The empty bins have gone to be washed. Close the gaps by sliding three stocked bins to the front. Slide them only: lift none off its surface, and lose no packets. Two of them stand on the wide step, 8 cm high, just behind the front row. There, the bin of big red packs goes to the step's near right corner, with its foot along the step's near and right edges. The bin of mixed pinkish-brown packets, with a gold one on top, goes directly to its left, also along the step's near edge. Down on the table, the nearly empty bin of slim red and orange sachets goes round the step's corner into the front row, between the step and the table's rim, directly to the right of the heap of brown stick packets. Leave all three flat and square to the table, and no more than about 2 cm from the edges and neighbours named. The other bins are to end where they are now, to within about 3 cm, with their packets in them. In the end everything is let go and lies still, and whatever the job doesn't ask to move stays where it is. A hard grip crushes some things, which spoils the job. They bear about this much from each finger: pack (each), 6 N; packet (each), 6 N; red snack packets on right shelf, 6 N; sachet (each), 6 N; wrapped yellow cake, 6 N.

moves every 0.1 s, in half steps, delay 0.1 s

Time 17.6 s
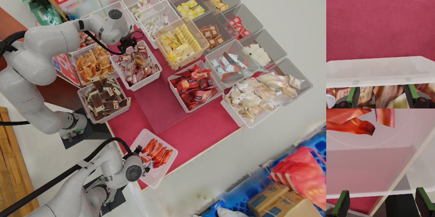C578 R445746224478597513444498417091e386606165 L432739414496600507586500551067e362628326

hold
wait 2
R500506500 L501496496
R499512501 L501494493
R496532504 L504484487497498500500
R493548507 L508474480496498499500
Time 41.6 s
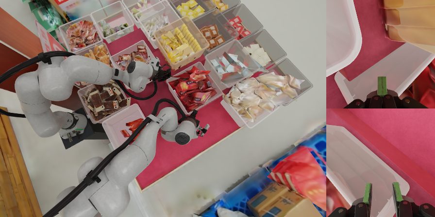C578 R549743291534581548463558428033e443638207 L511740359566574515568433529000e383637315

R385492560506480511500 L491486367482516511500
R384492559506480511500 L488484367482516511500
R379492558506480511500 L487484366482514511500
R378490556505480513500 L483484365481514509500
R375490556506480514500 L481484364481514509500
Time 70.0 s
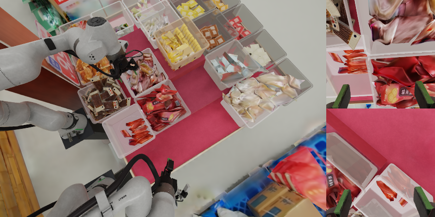C578 R501707214507589545462544419087e388606158 L446694338511597478587501549091e342607284

L483494501
L485496502
L487498502
L489498503
L489498503
L489498503
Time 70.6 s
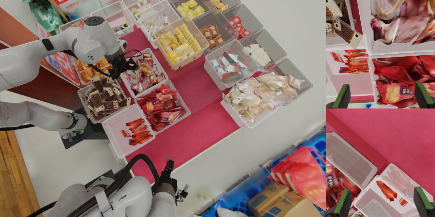C578 R501707214507589545462544419087e388606158 L445693337511597479587501549091e342607282

L493498502
hold
hold
hold
hold
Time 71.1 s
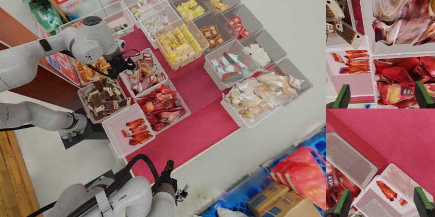C578 R501707214507589545462544419087e388606158 L443693338512597479587500550091e341607281

L504502501
L504502501
L504502501
L504502501
L504502501
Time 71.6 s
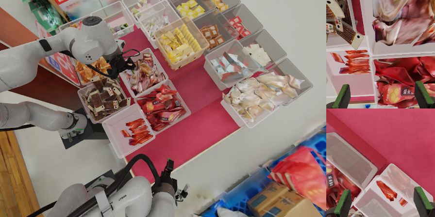C578 R501707214507589545462544419087e388606158 L443693337512597479587500550091e341607281

L504502501
L504502501
L504502501
L504502501
L504502501
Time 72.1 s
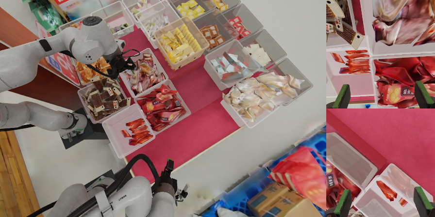C578 R501707214507589545462544419087e388606158 L443693337512597479587500550091e341607281

L504500501
L504500501
L504498501
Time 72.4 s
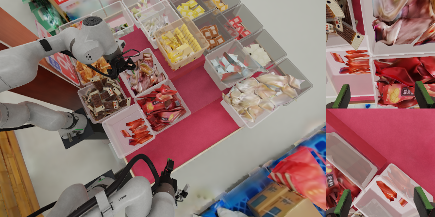C578 R501707214507589545462544419087e388606158 L443693338511597479587501550091e341607281

hold
hold
hold
hold
hold
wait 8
done
